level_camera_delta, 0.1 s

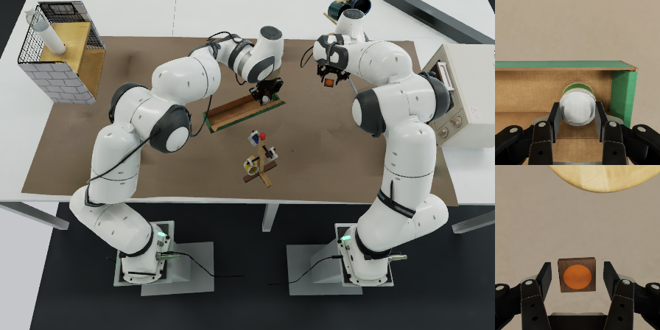R 362 1070 875, 0 100 0, 97 0 -25, 60. L 73 1029 748, 0 100 0, 91 0 42, 40. Camera 1079, 0 92 40, 100 0 0

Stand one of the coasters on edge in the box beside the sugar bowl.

R500500504500500500460 L501504502500500500460
